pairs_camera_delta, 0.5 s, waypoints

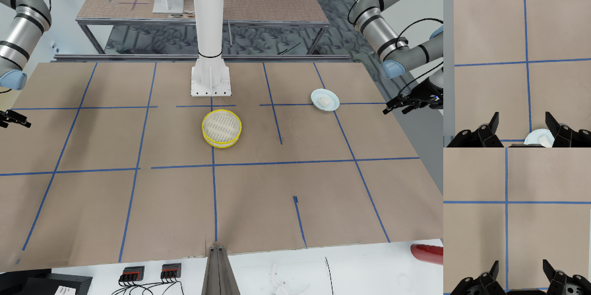R -889 -94 688, -8 37 93, -100 2 -9, 87. L 800 -161 731, 0 45 89, -100 0 0, 88. Camera 810, 4 -41 -91

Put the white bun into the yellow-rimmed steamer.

L: position x=-64 y=-154 z=+132 rotation rx=+2.0 ry=-9.2 rz=-15.8
